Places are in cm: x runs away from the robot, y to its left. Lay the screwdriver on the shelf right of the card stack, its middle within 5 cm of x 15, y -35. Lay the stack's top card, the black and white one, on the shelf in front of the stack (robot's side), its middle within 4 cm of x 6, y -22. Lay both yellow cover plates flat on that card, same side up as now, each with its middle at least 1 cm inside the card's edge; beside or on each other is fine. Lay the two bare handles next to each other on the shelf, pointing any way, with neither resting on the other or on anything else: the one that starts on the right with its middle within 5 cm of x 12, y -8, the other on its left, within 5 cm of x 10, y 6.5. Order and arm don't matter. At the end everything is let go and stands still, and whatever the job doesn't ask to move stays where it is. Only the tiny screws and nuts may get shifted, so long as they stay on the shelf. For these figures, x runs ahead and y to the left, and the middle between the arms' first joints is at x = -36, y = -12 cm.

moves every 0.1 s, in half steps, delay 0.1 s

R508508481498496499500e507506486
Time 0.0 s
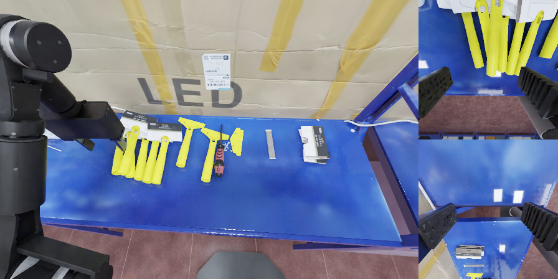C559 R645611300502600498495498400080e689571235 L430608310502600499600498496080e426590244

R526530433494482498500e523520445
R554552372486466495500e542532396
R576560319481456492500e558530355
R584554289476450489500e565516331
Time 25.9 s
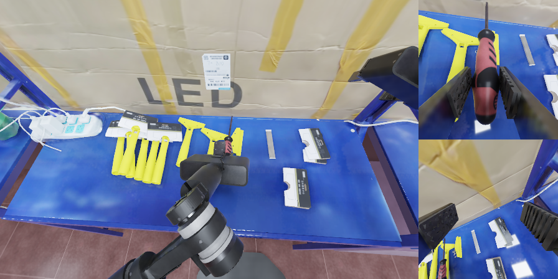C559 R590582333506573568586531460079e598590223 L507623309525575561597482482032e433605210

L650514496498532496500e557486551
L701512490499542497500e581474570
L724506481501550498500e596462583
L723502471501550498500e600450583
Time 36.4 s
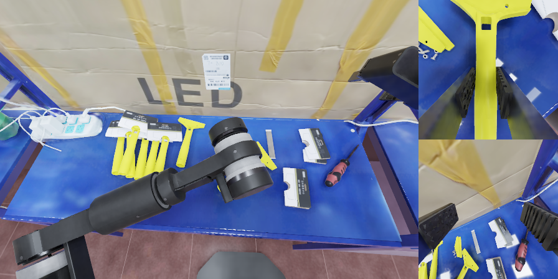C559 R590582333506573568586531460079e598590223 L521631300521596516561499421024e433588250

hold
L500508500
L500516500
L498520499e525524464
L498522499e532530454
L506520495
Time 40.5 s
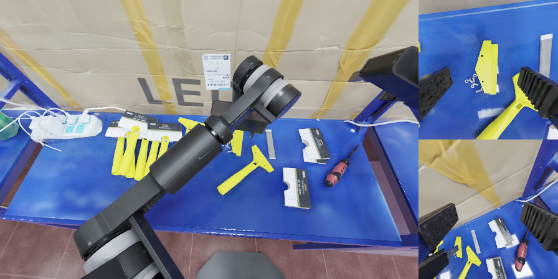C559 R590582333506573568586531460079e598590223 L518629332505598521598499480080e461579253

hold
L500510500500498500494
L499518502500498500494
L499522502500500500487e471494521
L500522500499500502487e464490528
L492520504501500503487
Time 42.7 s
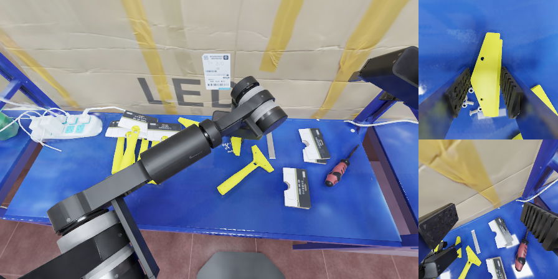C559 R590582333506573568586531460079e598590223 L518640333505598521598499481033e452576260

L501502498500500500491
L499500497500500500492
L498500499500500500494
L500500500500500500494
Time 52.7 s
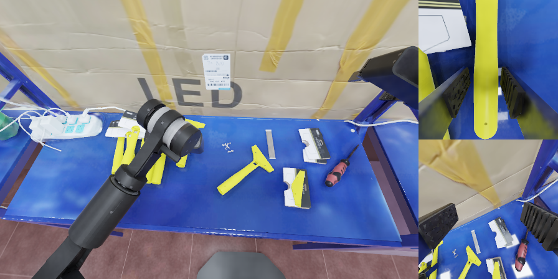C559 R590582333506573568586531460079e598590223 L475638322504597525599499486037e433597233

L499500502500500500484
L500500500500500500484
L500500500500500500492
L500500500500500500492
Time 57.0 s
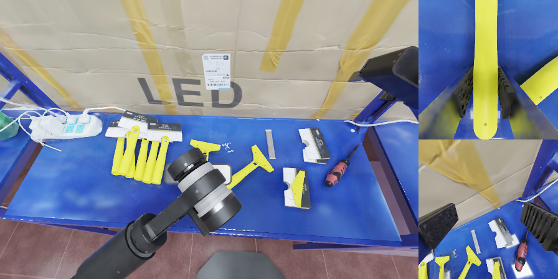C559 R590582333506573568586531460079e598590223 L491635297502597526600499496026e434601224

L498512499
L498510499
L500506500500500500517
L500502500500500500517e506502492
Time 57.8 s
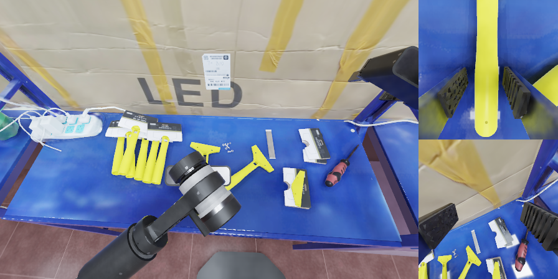C559 R590582333506573568586531460079e598590223 L490637297502597526600499497043e434602222

L500494500
L498490499
L500484500
L502480501
L502478501
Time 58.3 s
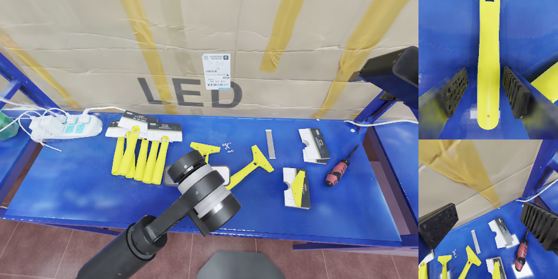C559 R590582333506573568586531460079e598590223 L490636296501597525600499497043e434602222

L502478501
L502478501500500500538
L502478501500500500538
L502478501501502498521
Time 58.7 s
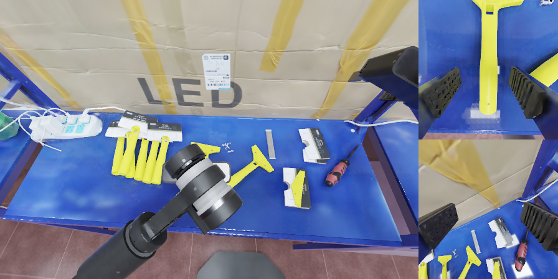C559 R590582333506573568586531460079e598590223 L490632296501597525600500497059e435601224

L502478501
L502488501
L502496501
hold
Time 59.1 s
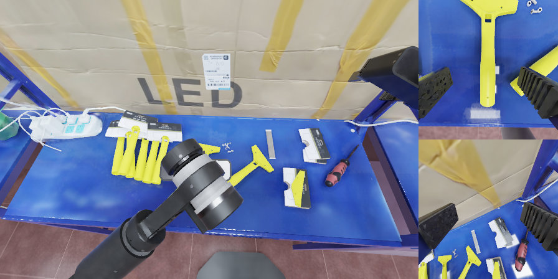C559 R590582333506573568586531460079e598590223 L490628297502597526600499496080e436601225

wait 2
L479482534498498503500e499486533
L434436603491498506500e495452603
L409384646487498501500e490420649
L431386622492498497500e493424624
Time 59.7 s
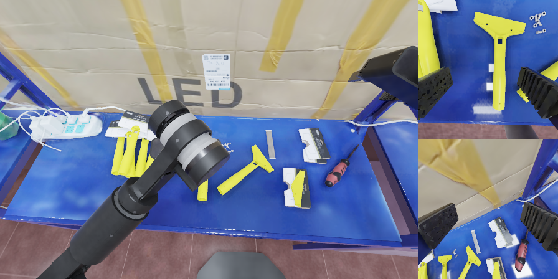C559 R590582333506573568586531460079e598590223 L482620308500598519600501495080e436595236

L470436562e496460558
L493482517
hold
hold
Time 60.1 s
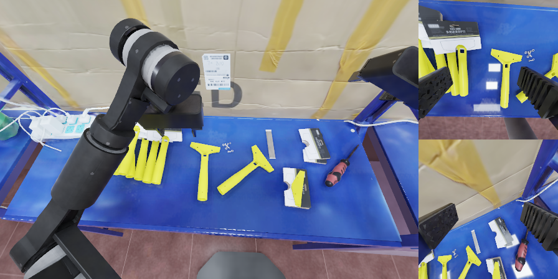C559 R590582333506573568586531460079e598590223 L476608320501598518600499496080e435587250

hold
hold
hold
hold
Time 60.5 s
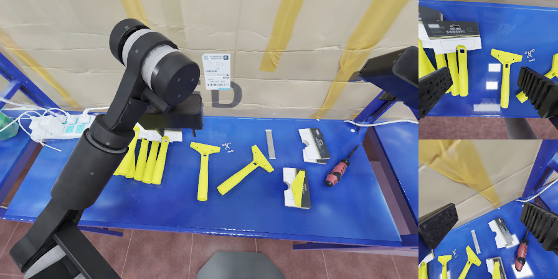C559 R590582333506573568586531460079e598590223 L476608320501598518600499496080e435587250

hold
hold
hold
hold
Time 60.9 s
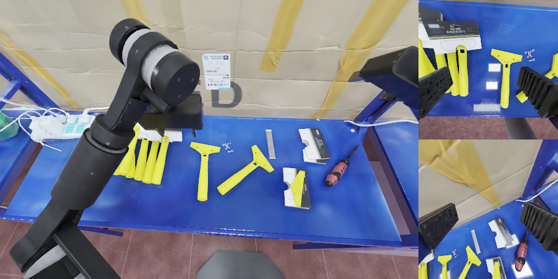C559 R590582333506573568586531460079e598590223 L476608320501598518600499496080e435587250

hold
hold
hold
hold
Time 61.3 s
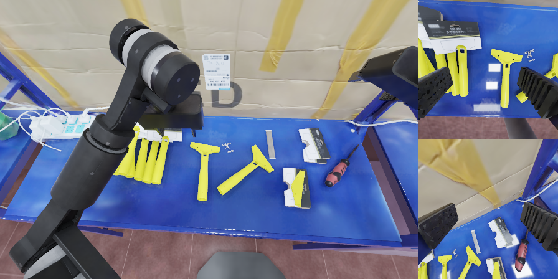C559 R590582333506573568586531460079e598590223 L476608320501598518600499496080e435587250

done
